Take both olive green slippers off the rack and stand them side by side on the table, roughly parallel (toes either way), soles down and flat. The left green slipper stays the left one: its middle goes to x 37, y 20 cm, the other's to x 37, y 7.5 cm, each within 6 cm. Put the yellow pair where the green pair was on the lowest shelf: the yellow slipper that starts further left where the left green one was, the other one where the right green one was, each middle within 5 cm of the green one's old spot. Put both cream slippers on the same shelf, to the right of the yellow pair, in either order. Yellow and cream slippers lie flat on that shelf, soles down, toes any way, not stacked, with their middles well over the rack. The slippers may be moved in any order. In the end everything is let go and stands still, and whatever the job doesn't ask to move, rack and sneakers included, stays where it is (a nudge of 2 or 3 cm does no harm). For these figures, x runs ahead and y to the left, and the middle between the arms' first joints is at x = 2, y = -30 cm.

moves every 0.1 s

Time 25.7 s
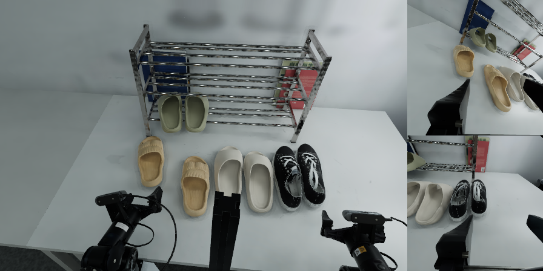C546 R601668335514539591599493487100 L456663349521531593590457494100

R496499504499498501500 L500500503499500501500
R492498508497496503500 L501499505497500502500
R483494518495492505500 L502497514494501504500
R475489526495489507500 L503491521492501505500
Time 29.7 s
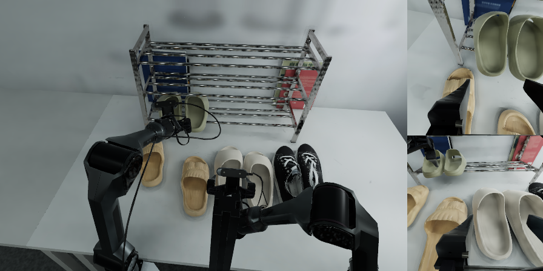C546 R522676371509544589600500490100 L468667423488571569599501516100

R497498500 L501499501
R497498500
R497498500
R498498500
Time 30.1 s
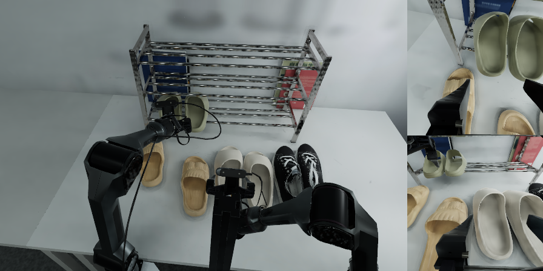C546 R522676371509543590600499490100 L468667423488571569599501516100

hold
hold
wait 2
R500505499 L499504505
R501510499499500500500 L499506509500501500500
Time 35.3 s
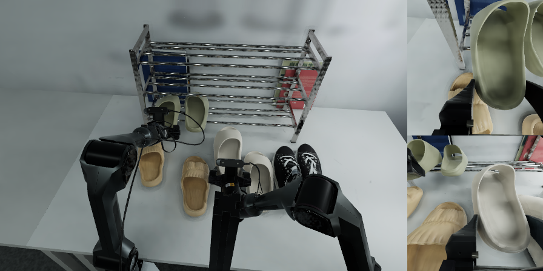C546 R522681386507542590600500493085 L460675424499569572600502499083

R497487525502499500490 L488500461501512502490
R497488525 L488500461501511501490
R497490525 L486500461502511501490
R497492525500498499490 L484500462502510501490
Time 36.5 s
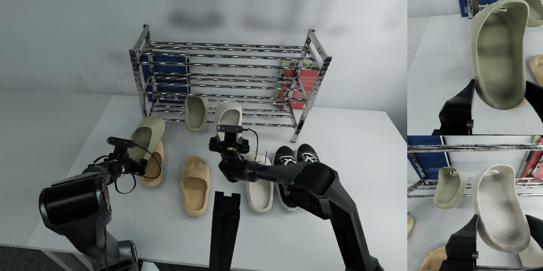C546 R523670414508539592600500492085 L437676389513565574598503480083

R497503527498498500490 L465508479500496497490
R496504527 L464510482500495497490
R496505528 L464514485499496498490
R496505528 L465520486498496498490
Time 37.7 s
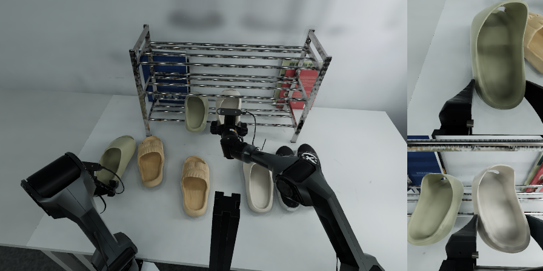C546 R525672436509539592600499491085 L410691376508569572599502487083

R493510506498497501490 L490510500
R492510506498496502490 L490510500501499499490
R493510505497496502490 L491509500
R493509505497497502490 L491508501
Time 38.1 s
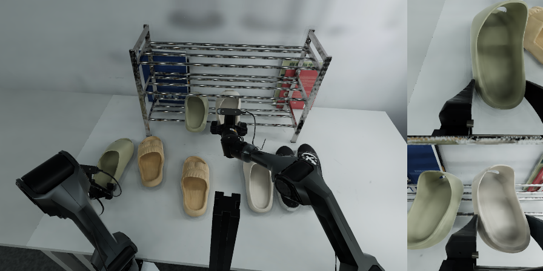C546 R525674438508540591600499492085 L408694375508569572599502487083

R493508504498497502490 L492508501
R493508504498497502490 L492508501
R493508504498497502490 L492507501501498499490
R492507503498497501517 L494505502501498499518
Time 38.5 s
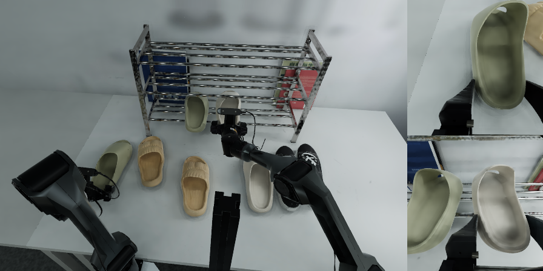C546 R525675439508541591600499492085 L406696375508569572599502487084

R492505501499497501517 L496503503501498499518
R492505500499496501514 L498502503501498498515
R493507499498497502500 L499503501
R493507499498497502500 L499504501
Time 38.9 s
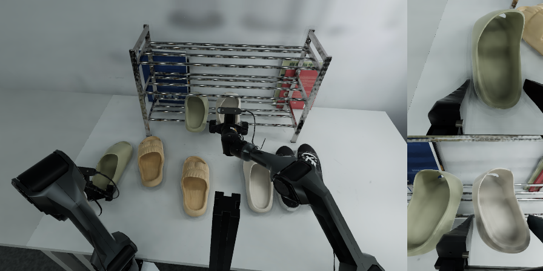C546 R525674440508541591600499492100 L406695375508568573599502488099

R493507499498497501500 L499504500
R494507499499497501500 L499503500
R496506499 L499502500
R498506499
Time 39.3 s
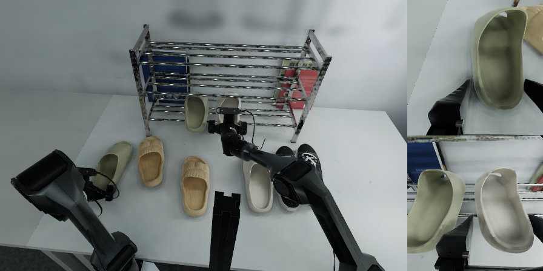C546 R523675440506541591600500494100 L406696376508568573599501489099

R500505499
R500505499
R500504499
R500502500
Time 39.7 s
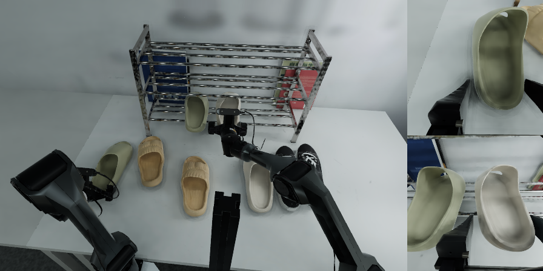C546 R523676440505542591600500494100 L405696376508568573599500489099

hold
hold
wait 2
R500497494499500500500 L500495498501499502500
R500495488 L500490496502498503500
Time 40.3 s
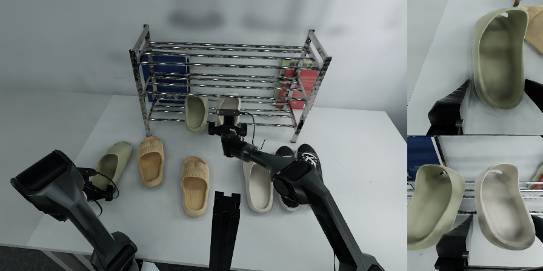C546 R524677439506543590600499494100 L405696376507568573599501490099

R500492476498501499500 L503479492504494506500
R498486467498501500500 L507469489507492508500
R497483459499500499500 L514468491508490508500
R499482457499500499500 L519471494509489508500
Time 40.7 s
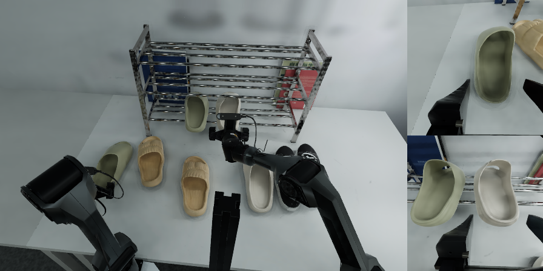C546 R524675429506546588600497495100 L407686373495561579600509499099

R504484457 L522479499508489506500
R507486458500501499500 L523485501506491504500
R509487458500502498500 L522491502504492502500
R510488458 L522494502503493501500
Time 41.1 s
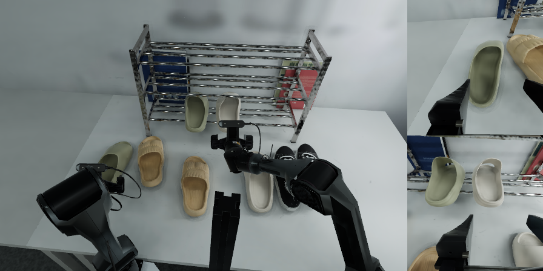C546 R526672415506548588600495495100 L415680375485554583599513510099

R511489458500502498500 L522497502501494500500
R512489458 L521498501501495500500
R514491459501501498500 L522500501500496499500
R514491459 L522500500500496498500
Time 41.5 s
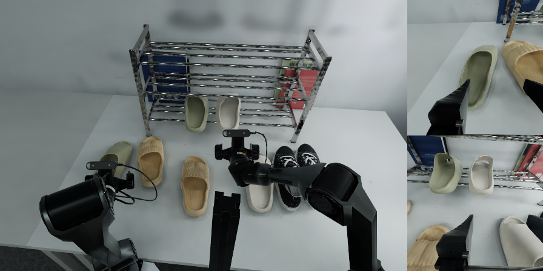C546 R530670401508549587600493495100 L422679377481551584598513515099

R515493459501501498500 L522501499499496498500
R515494459 L522501498499497497500
R516496459 L523502498498497497500
R516498459 L523503497497498497500
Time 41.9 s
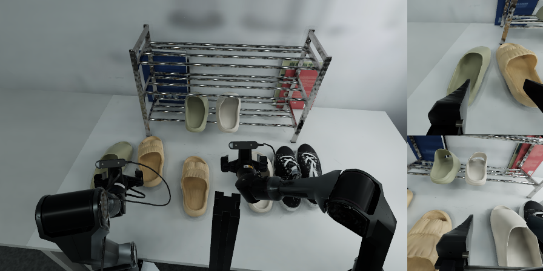C546 R534669387508549587600491496100 L429678378479551583598510518099

R516501460501502501500 L524504496496498497500
R516503461 L524503497496499496500
R517506461501502502500 L525502498496499496500
R517508461501503503500 L525501498496500496500
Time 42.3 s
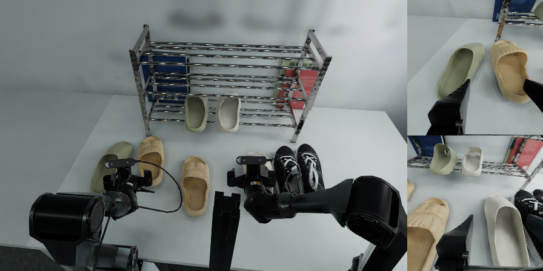C546 R538671376508550586600492495100 L435679378479554581598508520099

R517509461501503504500 L526502497495500496500
R517509462501503504500 L527503497494501495500
R518509464500503504500 L527503497493501495500
R517509469500503503500 L525503497493502496500
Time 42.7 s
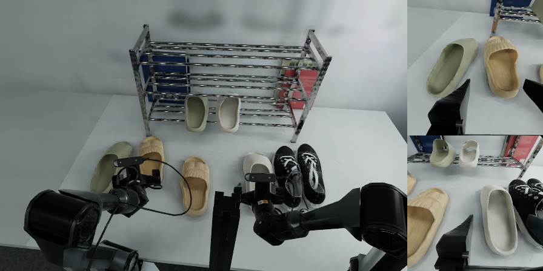C546 R543675362506551586600495495100 L443679377480560577598505521099

R515507475501503503500 L521502496494502496500
R511503484501503502500 L515502497496502497500
R510501487502503502500 L514501498497502497500
R509501488501502501500 L515500498497503497500
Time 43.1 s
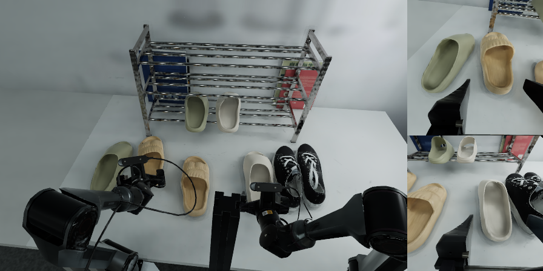C546 R545677357506551586600497495100 L446680377481563575598504522099

R510502488 L515501498497503497500
R509501490501503501500 L514501498497503498500
R509501491502503501500 L513500499498503498500
R509500492502503501500 L513500499498503498500
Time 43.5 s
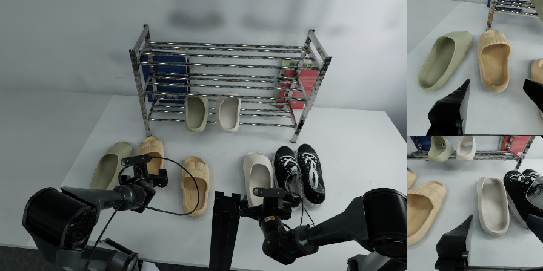C546 R546679353505551586600499494100 L449680376482566573598503522099

R509500492 L512501499498503498500
R509501492 L512501499498503498500
R508500494 L510501499498503498500
R507499497 L509501499498503498500
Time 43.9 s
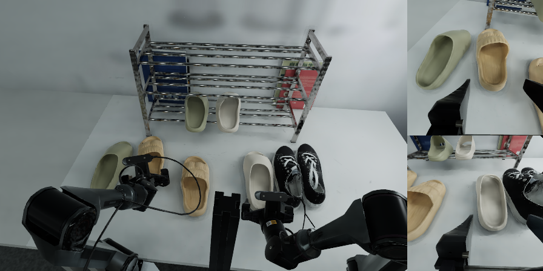C546 R547679351505551586600500494100 L450680376482567572598503522099

R506498499 L508501499499503499500
R506498500 L508501499499503499500
R505498500 L507501500499503499500
R505498500 L506500500500503499500
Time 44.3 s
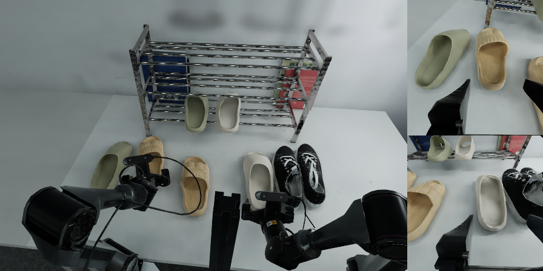C546 R548679351506551586600500493100 L450680376483567572598503521099

R505498500 L506500500
R503499499 L504500499
L503500500
hold
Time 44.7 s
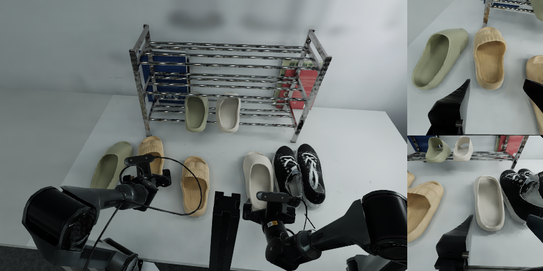C546 R549679350507550586600499492100 L452680376485568572598502519099

hold
hold
hold
hold
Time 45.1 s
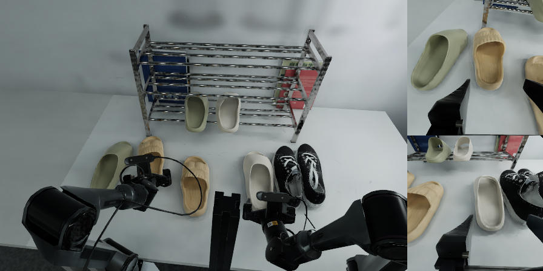C546 R549679350507550586600499492100 L452680376485567572598502519099

L499505502499500500500
L498509504498500500500
L498518510496500499500
L497524515495499499500
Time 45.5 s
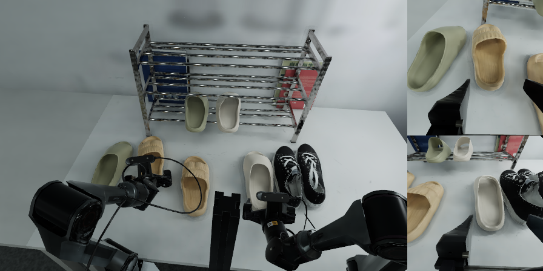C546 R549679350507550586600499492100 L452684377486570570598502518099

L497527519495499498500
L497528521496499498500
L496528521496499499500
L495528522497499499500
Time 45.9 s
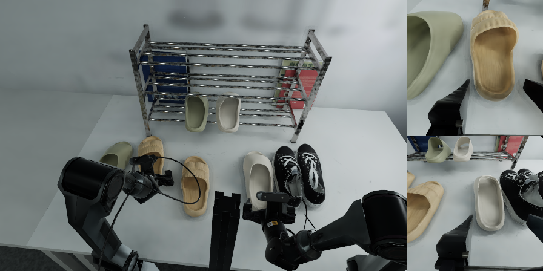C546 R549679350507550586600499492100 L452693382487574566598502518099

L496518516499499499460
L496508510501499499460
L496500506502499500460
L495498505502498501460
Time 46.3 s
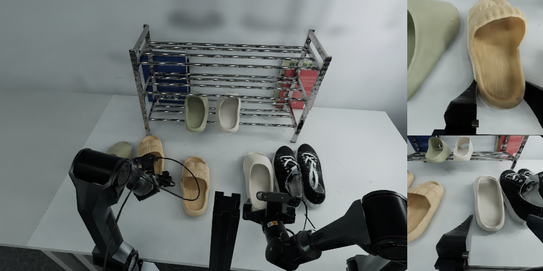C546 R549679350507550586600499492100 L452698385489576564599500517075

L495498505502498501460
L495498505502498501460
L497494506502501501490
L499490507503503501490
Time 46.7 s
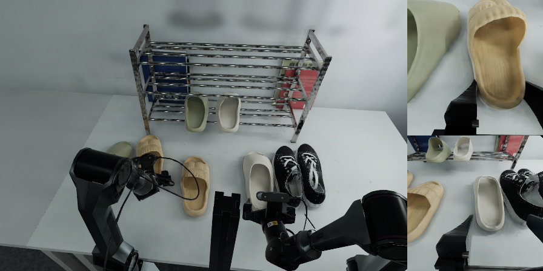C546 R549679350507550586600499492100 L451698385488575565598501518075

L503481513505508500490
L508471519507513500490
L511465526508516499490
L512463530508516499490
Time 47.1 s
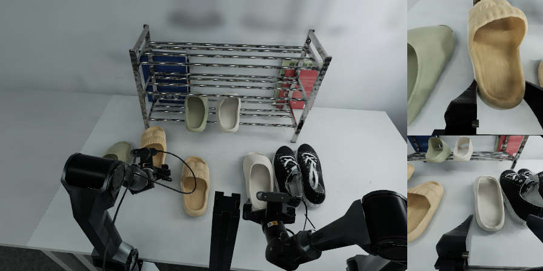C546 R549679350507550586600499492100 L453690391497571570600500505075

L509474521505511500490
L505484511503506500490
L502492503
L500494501
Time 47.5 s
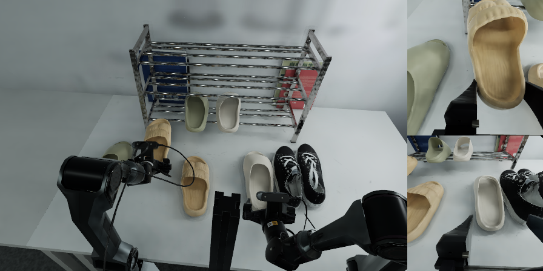C546 R549679350507550586600499492100 L454687395502570572600500498075

L500494502
L500493502
L500494502
L501496502
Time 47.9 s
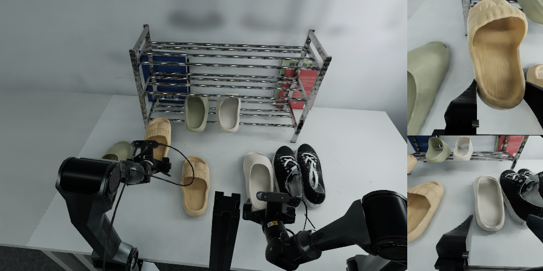C546 R549679350507550586600499492100 L454686395502569572600499498075

hold
hold
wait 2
L504495503501502501490
L508490507502505501490
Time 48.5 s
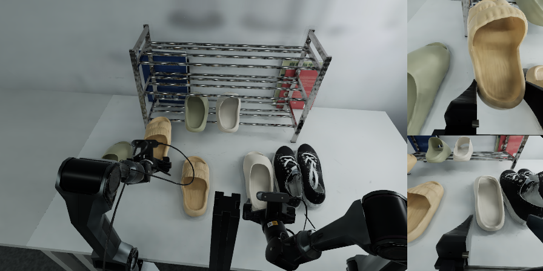C546 R549679350507550586600499492100 L455685396503569573600499497075

L511484517501507502490
L514480525500508502490
L512481532498507502490
L509485534496505502490
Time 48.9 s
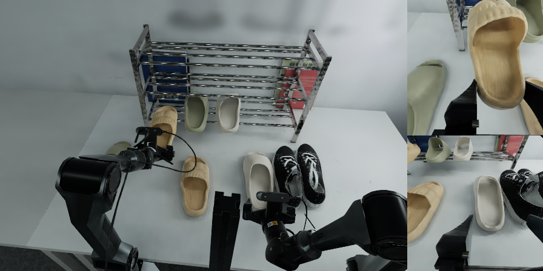C546 R549679350507550586600499492100 L459677405507567574599500490075

L506491535494503501490
L503494536493501501490
L501496537494499501490
L500498538495497501490
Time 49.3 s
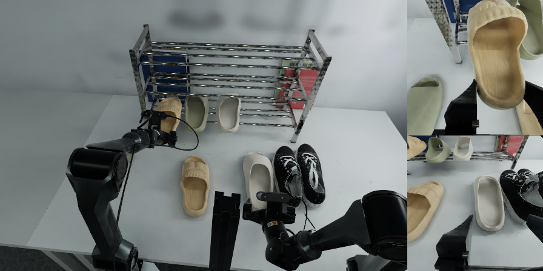C546 R549679350507550586600499492100 L461673418508571570599500488075

L500501538497496500490
L501503539498496500490
L501505525499497500490
L502508522500497500490
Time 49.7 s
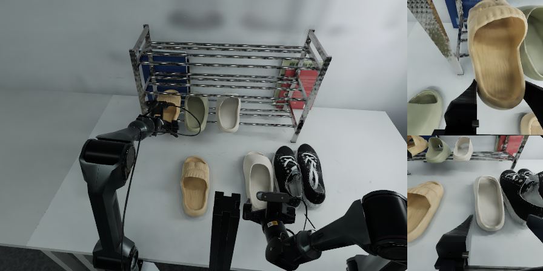C546 R549679350507550586600499492100 L461673430505572570600500492075

L502509522
L503510523500498500490
L503508516
L504509511
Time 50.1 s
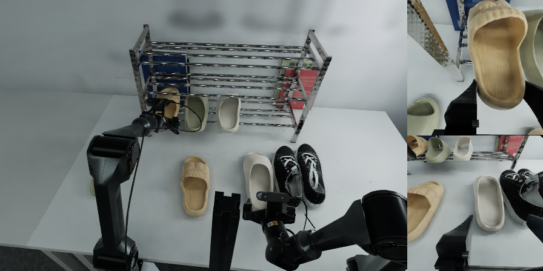C546 R549679350507550586600499492100 L460675436503571570600500495075

L505510510
L505511509500499501490
L506510508
L506509507
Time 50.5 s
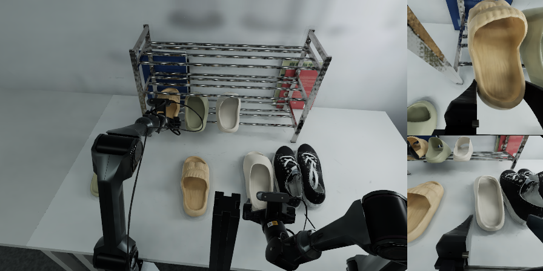C546 R549679350507550586600499492100 L461677439502571570600501496075

L506508508
L505508508
L505508507
L504506504499501500526
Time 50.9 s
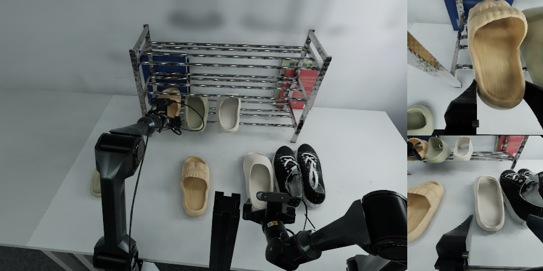C546 R549679350507550586600499492100 L461679442502571571600501497077

L504504502499501500526
L504503500499501501521
L503507498
L503508497
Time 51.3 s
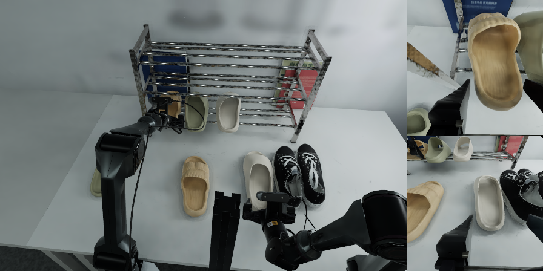C546 R549679350507550586600499492100 L462678443502570571600501496099

L502508497
L501508497
L501507498
L500505498
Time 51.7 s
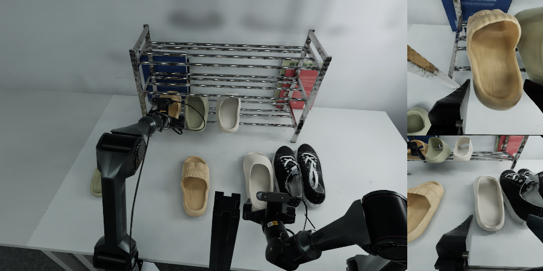C546 R549679350507550586600499492100 L462679442502571570600502496099

L500503499
hold
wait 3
L500498495500499499500
L500496490499499499500
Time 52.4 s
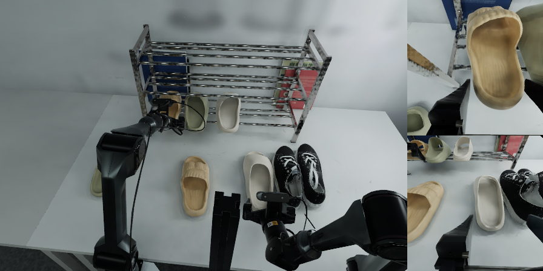C546 R549679350507550586600499492100 L462679442502571570600502496099

L500491479497497499500
L501484471496497499500
L506479467496496499500
L511479466496496499500
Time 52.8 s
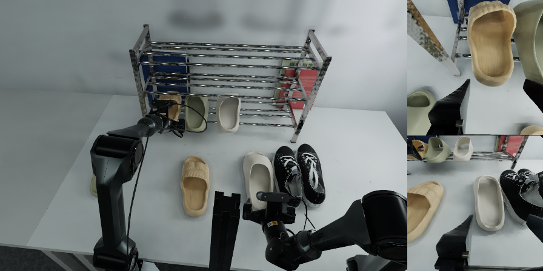C546 R549679350507550586600499492100 L464676433500575566600501499099

L520482471496497499500
L526484476495498500500
L532487483496499500500
L535488488497500500500
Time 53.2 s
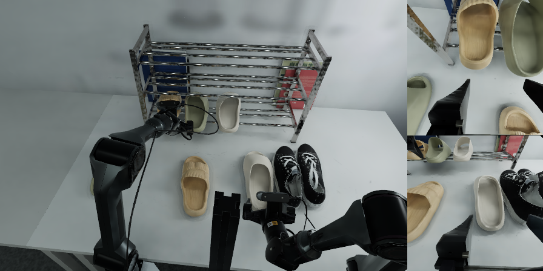C546 R549679350507550586600499492100 L473672425498579561600501501099

L534487494
L530489498500501500500
L525492499
L515496500
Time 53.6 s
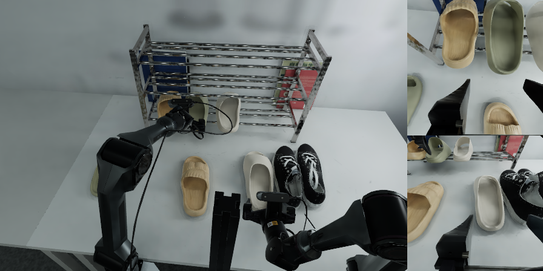C546 R549679350507550586600499492100 L483669424499579561600501500099

L511497500499500500500
L510497501
L511497501
L511498501
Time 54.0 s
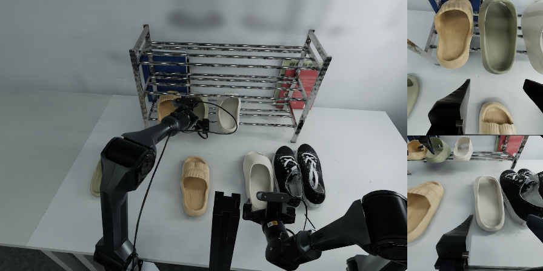C546 R549679350507550586600499492100 L486669424499579561600502499099

L510498501
L509498501500500500500
L509497501
L508497501
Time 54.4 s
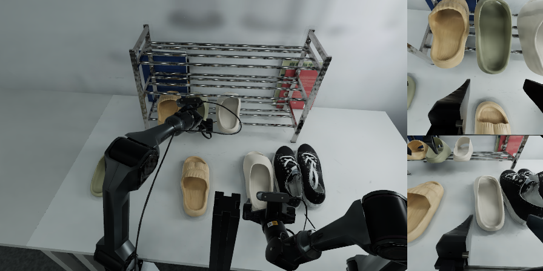C546 R549679350507550586600499492100 L490669424499580560600501499099

L504498501
L501498501
L500498501
L500498501
L500498501
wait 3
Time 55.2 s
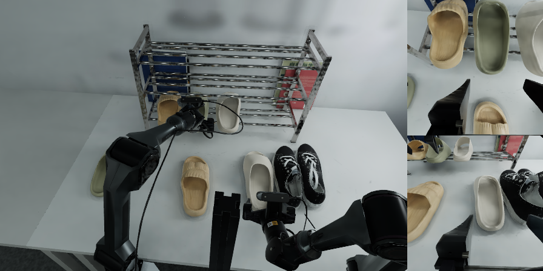C546 R549679350507550586600499492100 L490668424499580561600501499099

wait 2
L500502505
L500505509499501500500
L500510518
L500514524
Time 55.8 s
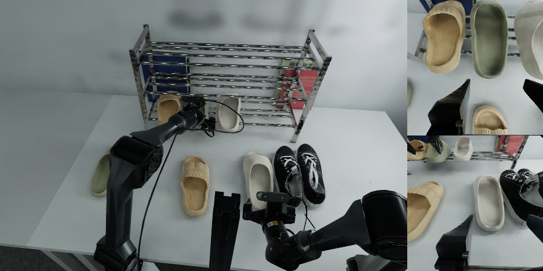C546 R549679350507550586600499492100 L492670427500579561600502498099

L498517528
L497519529500500499500
L497513519
L498511518
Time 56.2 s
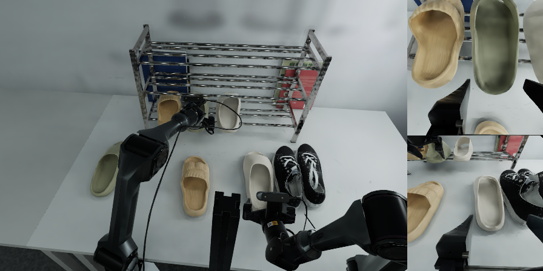C546 R549679350507550586600499492100 L491676435499580560600503498099

L500509519
L500508520
L499506514
L499502508500500498460
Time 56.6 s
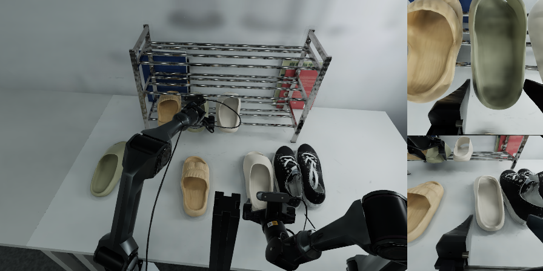C546 R549679350507550586600499492100 L491679440499580560600503498093

L499499504500500498460
L499498503501500499460
L499498502501500499460
L499498502501500499460
